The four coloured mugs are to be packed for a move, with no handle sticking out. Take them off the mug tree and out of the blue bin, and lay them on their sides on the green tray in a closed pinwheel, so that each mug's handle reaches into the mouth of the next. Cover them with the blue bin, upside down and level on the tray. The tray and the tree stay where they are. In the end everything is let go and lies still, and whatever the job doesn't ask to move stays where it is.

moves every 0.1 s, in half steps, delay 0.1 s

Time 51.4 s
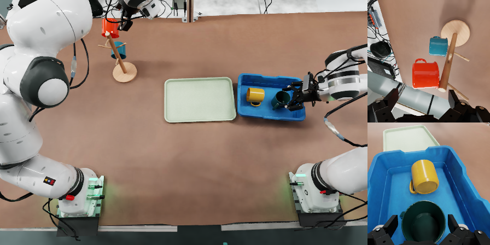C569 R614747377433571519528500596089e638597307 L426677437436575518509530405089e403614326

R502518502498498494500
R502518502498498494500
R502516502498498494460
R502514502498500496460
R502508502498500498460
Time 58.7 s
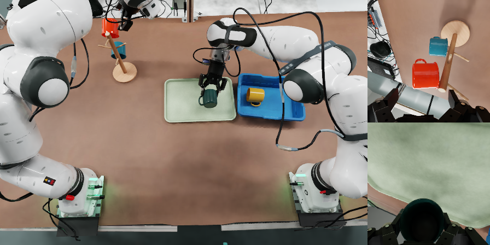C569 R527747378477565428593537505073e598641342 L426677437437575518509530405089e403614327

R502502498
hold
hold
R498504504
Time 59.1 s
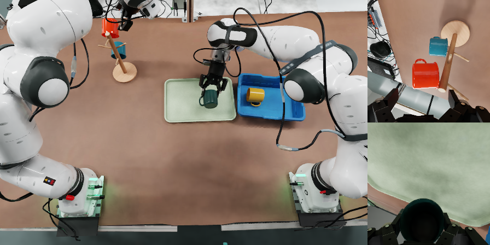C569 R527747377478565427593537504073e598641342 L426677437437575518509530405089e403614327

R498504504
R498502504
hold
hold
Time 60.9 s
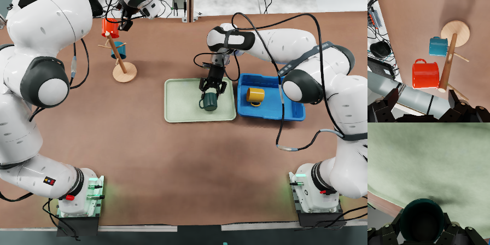C569 R527753377477566429592540507073e598643343 L426677437437575518509530405089e403614327

R484514506496504508490
R482512506496504506490
R482510506496504506490
R482508504496504506490
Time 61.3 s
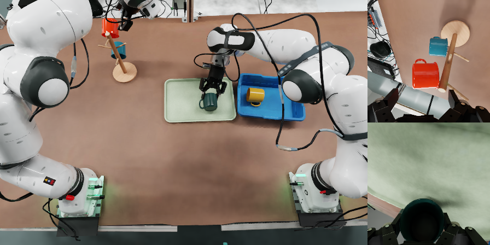C569 R527754377476566429591540507073e598643343 L426677437437575518509530405089e403614327

R482508504496504506490
R482508506496502506490
R486506506496502506490
R490504506
R496500504
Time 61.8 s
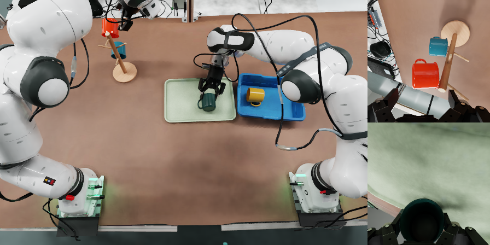C569 R525755377473564428590542504073e598645344 L426677437437575518509530405089e403614327

hold
hold
R502500496
R504500496
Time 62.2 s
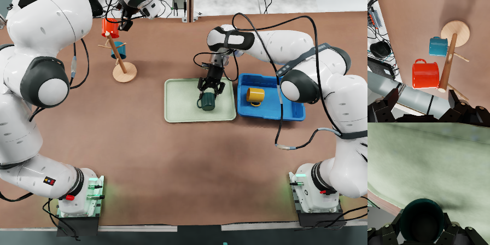C569 R525755378473564428590543504073e598646344 L426677437437575518509530405089e403614327

R504500496
R504500496
R504500496
R502500496
R502500498
hold
R502500498500500498517
R502500498500500498517
R502502498500500498517
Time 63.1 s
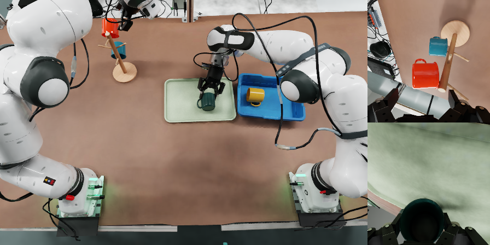C569 R525755378473563427590543504075e598646344 L426677436437575518509530405089e403614327

R502502500502500498511
hold
hold
hold
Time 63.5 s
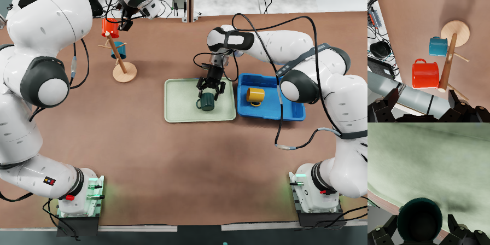C569 R525755377473563427590543504089e598646344 L426677436437575518509530405089e403614327

hold
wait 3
R506486516
R512472528
R517444546
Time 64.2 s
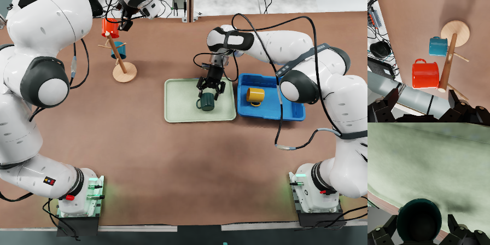C569 R525755379473564428590543504089e598646345 L426677436437575518509530405089e403614327

R523416556
R531390555502492504500
R537374549506486508500
R542400529516478514500
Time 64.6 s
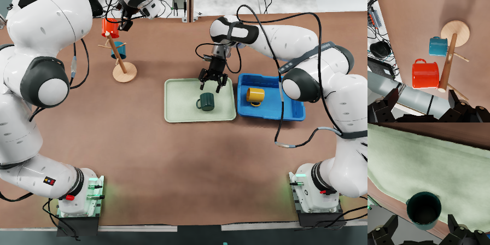C569 R527746385473565429590544506089e600644345 L426677436437575518509530405089e403614327

R542430513522470520500
R544460495526464524500
R546480485526462524500
R546490483528460526500
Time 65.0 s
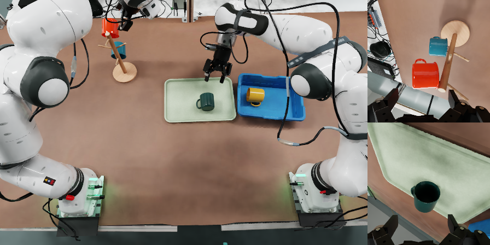C569 R533735390476571434582551525089e603636342 L426677436437575518509530405089e403614327

R546490481530460526500
R544488481530460526500
R544484479530460526500
R544482479530458524500
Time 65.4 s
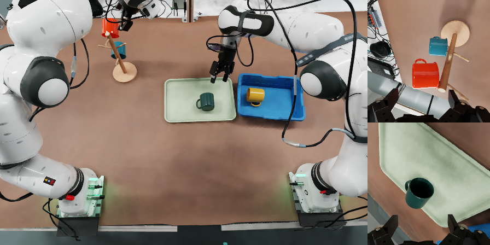C569 R538735390478577440568556547089e605627338 L426677436437575518509530405089e403614327

R546482479530458524500
R546484479530456523500
R546484479528456522500
R544486481528456520500
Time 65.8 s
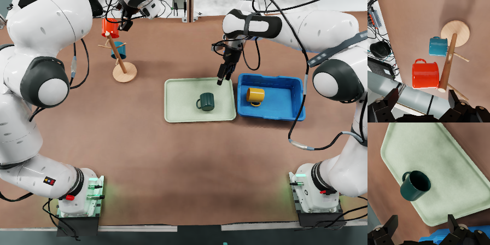C569 R544734389481583448550554568089e609619332 L426677436437575518509530405089e403614327

R544486481528456520500
R544486483528454518500
R546486483528454518500
R546486483528452516500
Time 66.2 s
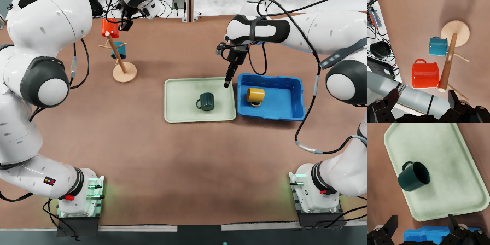C569 R549733388483588456529547583089e612613326 L426677436437575518509530405089e403614327

R546486485528452516500
R546486485528452514500
R546486485528452512500
R546486485526452510500
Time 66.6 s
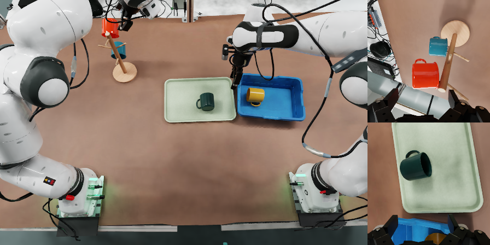C569 R555733387485592465505536593089e615607321 L426677436437575518509530405089e403614327

R544486485526450510500
R544488485526450510500
R544488487526448508500
R546488487526448506500
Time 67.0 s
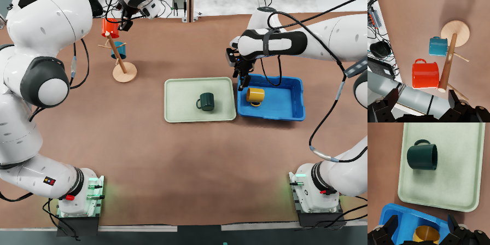C569 R560732386488596473481524595089e619603315 L426677436437575518509530405089e403614327

R546488487526448506500
R544488487526448504500
R546488487526448502500
R546488487524448502500
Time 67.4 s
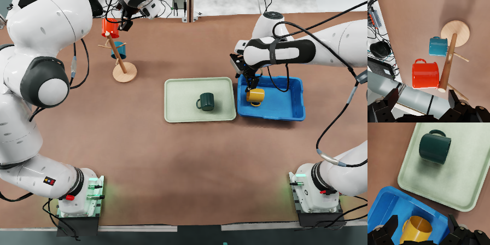C569 R566733386491598483457512590089e622600310 L426677436437575518509530405089e403614327

R544488487524448500500
R546488489524448498500
R544490489524448498500
R544490489524448496500
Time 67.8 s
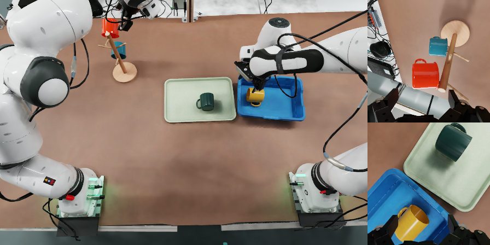C569 R572733385493599492436502577089e625597305 L426677436437575518509530405089e403614327

R544490489522448496500
R544490489522448494500
R544490491522446492500
R544490491522446492500
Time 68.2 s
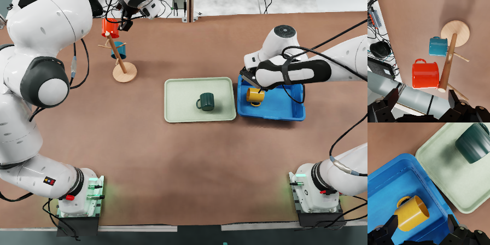C569 R577734384496600501419496558089e627596300 L426677436437575518509530405089e403614327

R544490491522448490500
R544490491522450490500
R540488493520454490500
R534488493516462492500
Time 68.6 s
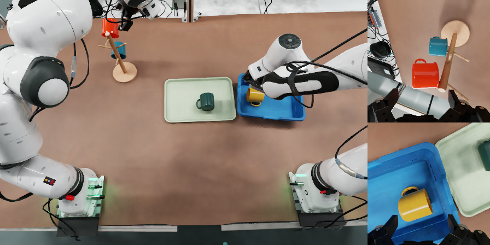C569 R582734384499599511407495536089e630595297 L426677436437575518509530405089e403614327

R532486495514466494500
R530486497514468494500
R530486499514470492500
R526486498510478494500
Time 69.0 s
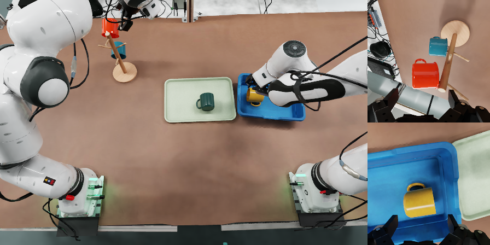C569 R585735383499599516403495523089e631594294 L426677436437575518509530405089e403614327

R522486498508482494500
R520486500508482496500
R518486504508486496500
R516486504506490498500
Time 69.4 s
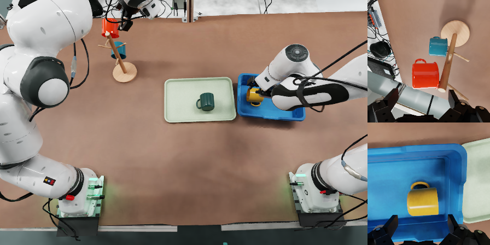C569 R587735382499598518401496515089e632594293 L426677436437575518509530405089e403614327

R514486504506494498500
R512484504504494498500
R512484504504496498500
R512484504504496498500
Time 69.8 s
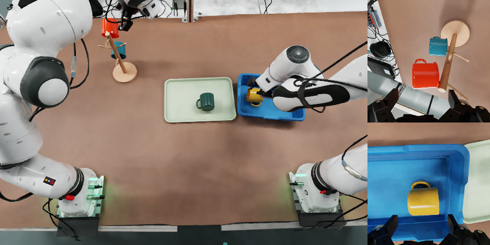C569 R587735382499598519401496513089e632594293 L426677436437575518509530405089e403614327

R512486502
R508490500
R504496498
hold
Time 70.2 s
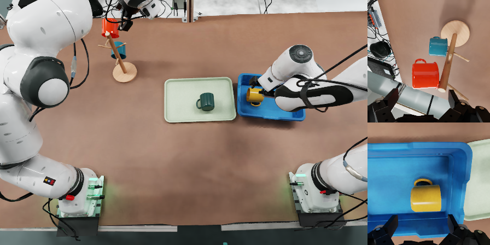C569 R589733383499598521401497512089e633593291 L426677436437575518509530405089e403614327

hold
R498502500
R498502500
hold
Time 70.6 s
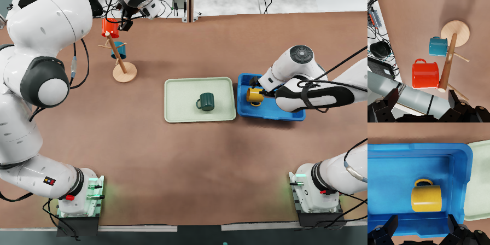C569 R589733383499598521401497511089e633593290 L426677436437575518509530405089e403614327

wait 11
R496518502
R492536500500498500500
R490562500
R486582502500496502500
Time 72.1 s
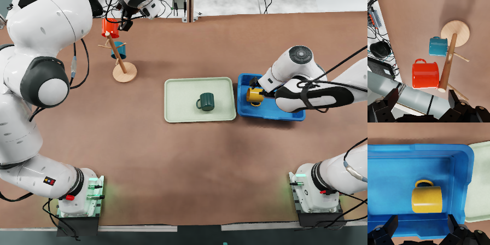C569 R589734382500598521401498510089e633593292 L426677436437575518509530405089e403614327

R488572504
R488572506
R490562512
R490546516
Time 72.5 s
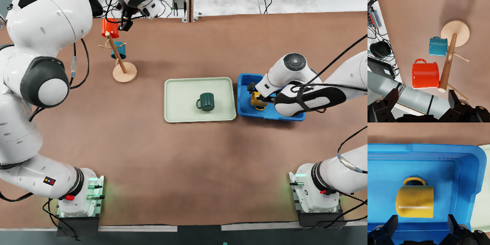C569 R588744381500598520400498508089e630595300 L426677436437575518509530405089e403614327

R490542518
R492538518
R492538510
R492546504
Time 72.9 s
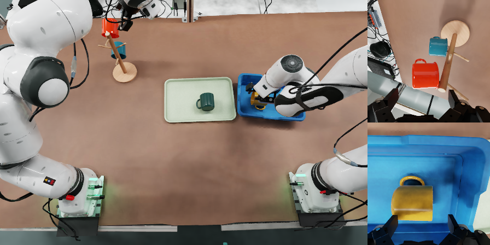C569 R588746384500598522400498508089e629597304 L426677436437575518509530405089e403614327

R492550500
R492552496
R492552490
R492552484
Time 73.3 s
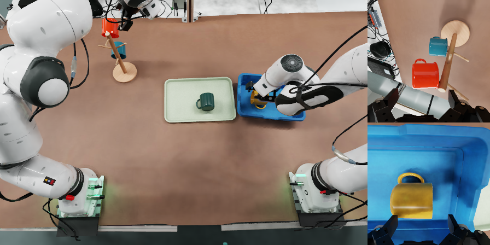C569 R588746387499597523400497508089e628597306 L426677436437575518509530405089e403614327

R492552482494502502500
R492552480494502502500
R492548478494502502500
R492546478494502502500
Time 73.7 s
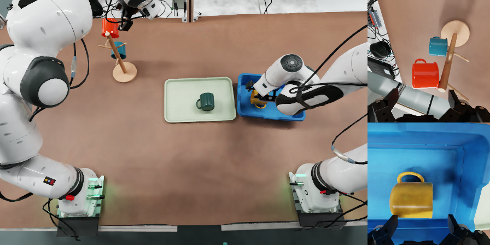C569 R588746387500597524400498508089e628597306 L426677436437575518509530405089e403614327

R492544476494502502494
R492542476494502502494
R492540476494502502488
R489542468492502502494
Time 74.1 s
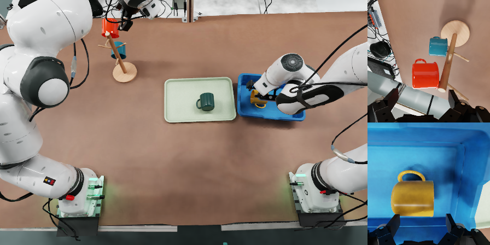C569 R588746388500597524400498508083e628597306 L426677436437575518509530405089e403614327

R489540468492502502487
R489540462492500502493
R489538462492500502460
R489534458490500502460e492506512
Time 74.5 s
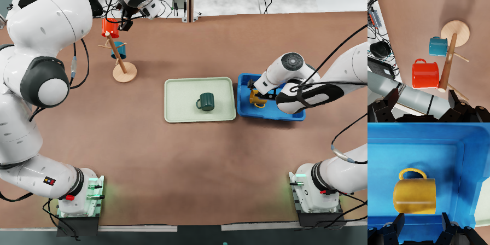C569 R589745389500597525400497509069e628597306 L426677436437575518509530405089e403614327

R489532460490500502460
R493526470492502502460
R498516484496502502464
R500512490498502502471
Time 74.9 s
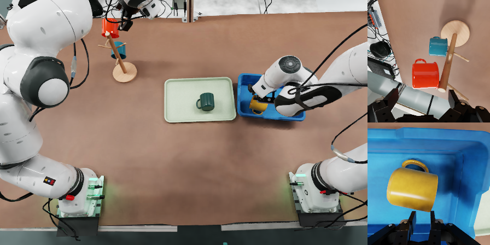C569 R587748385500598522400498508023e628598307 L426677436437575518509530405089e403614327

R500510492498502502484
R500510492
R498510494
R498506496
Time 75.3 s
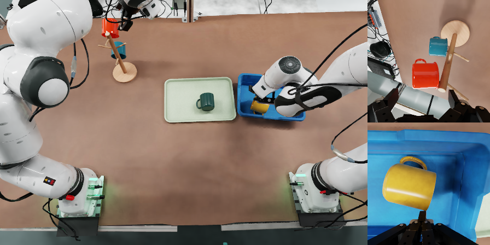C569 R588749384500598521400498508000e628598307 L426677436437575518509530405089e403614327

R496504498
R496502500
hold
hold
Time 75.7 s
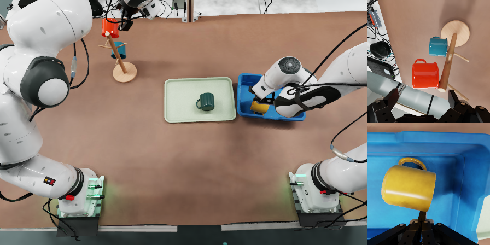C569 R587750384499598521400497509000e627598308 L426677436437575518509530405089e403614327

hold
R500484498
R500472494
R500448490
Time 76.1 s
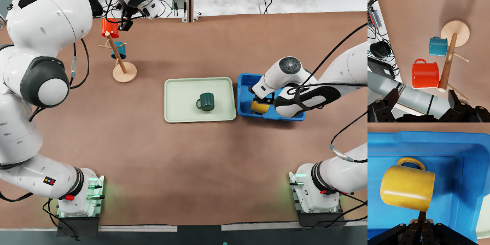C569 R587750384499598521401497510000e627598307 L426677436437575518509530405089e403614327

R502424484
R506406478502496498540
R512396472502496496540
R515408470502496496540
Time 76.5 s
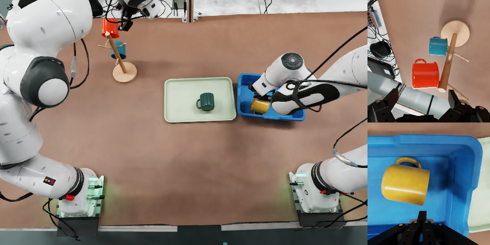C569 R586742384497598520401495510015e629596301 L426677436437575518509530405089e403614327

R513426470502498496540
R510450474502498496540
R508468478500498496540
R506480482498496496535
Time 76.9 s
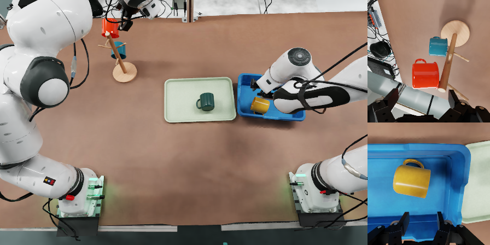C569 R587735382497598522401495510067e632594292 L426677436437575518509530405089e403614327

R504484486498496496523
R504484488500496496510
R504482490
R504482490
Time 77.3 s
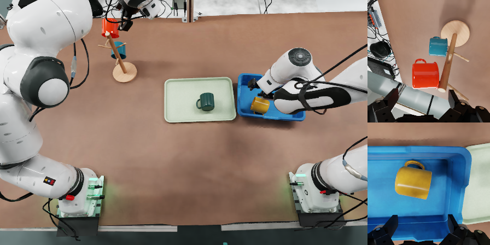C569 R587735381498598521401496510089e633593291 L426677436437575518509530405089e403614327

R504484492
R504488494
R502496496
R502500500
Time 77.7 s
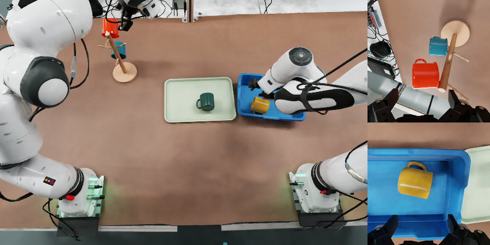C569 R587732380499598521400497509089e633593289 L426677436437575518509530405089e403614327

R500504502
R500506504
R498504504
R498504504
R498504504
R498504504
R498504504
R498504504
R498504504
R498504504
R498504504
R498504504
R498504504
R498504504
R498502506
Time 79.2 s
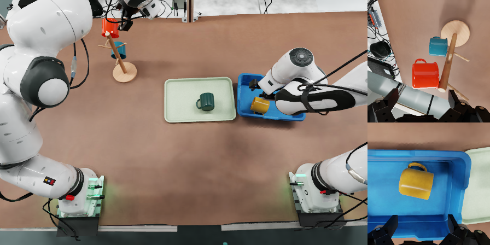C569 R588733379499598521400497509089e634593288 L426677436437575518509530405089e403614327

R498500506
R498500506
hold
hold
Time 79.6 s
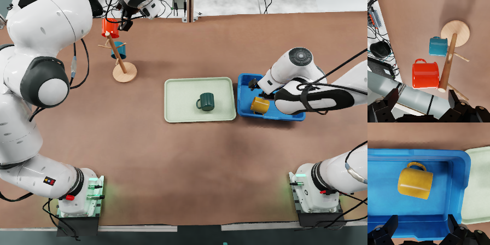C569 R587733380499598521400497508089e633593289 L426677436437575518509530405089e403614327

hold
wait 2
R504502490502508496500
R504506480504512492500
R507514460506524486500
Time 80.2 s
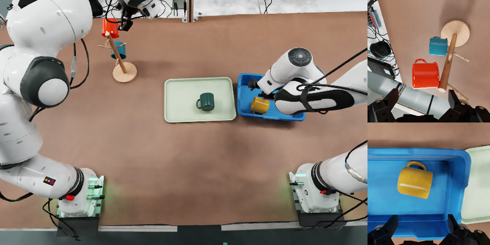C569 R587733380500597523401498510089e633593289 L426677436437575518509530405089e403614327

R509522440508530480500
R513526426510536474500
R517524422512540472500
R523532438512534476500
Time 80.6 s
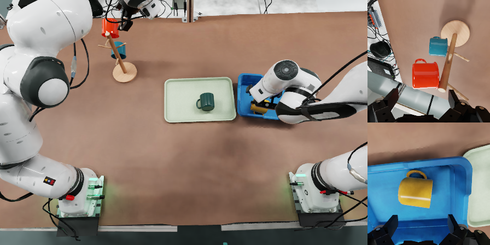C569 R587736373512596526403506524089e631593288 L426677436437575518509530405089e403614327

R527540456510528480500
R532554483506518486500
R532560499500512492500
R528554506496508496500
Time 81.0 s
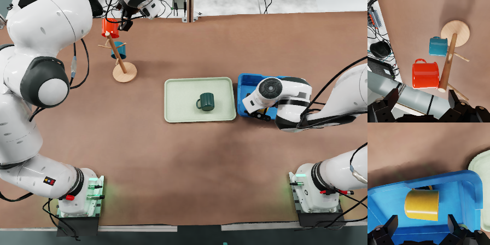C569 R590742367525592530408513537089e628594291 L426677436437575518509530405089e403614327

R518546510496504498500
R508538512
R504528508
R504524506
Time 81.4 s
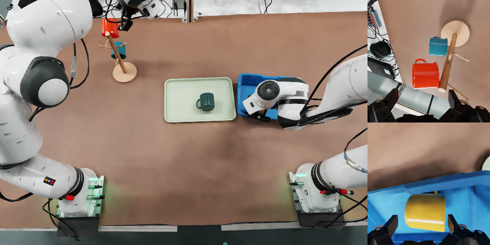C569 R592749368527592528408515537089e627595298 L426677436437575518509530405089e403614327

R506520506
R508518506
R506514504
R504508502
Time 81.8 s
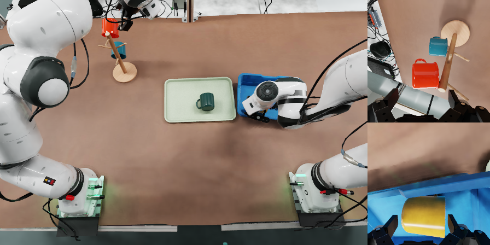C569 R593751369527592528408515537089e626596302 L426677436437575518509530405089e403614327

R504504500
hold
R504500500
R502498498
R502496498500502500494
R502494496500502500494
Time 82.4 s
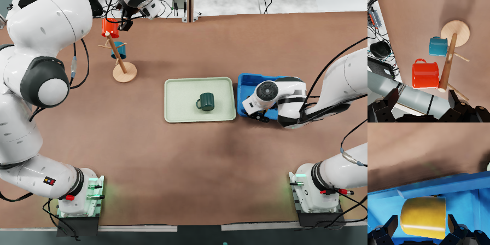C569 R593752369527592528409515537089e626597303 L426677436437575518509530405089e403614327

R500492496500502500488
R500490496500502500495
R500488496500502500488
R500488494500502500493
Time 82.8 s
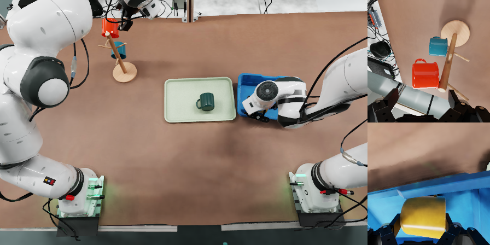C569 R593751370527592528408515537077e626597303 L426677436437575518509530405089e403614327

R500486494500502500460
R500484492500502500460
R500484492500502500460
R500484492500502500460
